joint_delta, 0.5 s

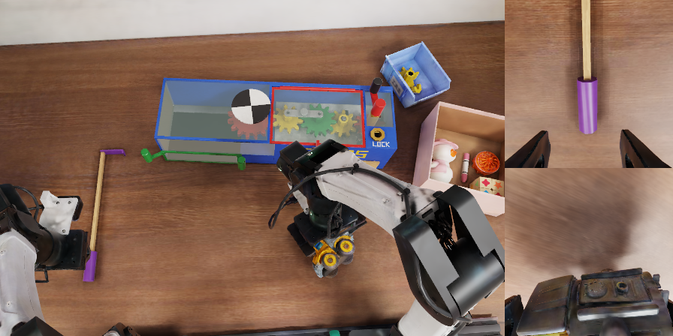R joints 32 105 64 -67 -1 6, 198 -124 55, -29 -14 -95, 43 -90 0, 88. L joints 34 77 46 -54 4 36, 191 365 89, 10 -1 -99, -3 -100 1, 45. Camera 28 23 885, 37 -1 -93, -5 -100 -1

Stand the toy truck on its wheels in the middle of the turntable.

R479358568461492481489 L500500500500500500501
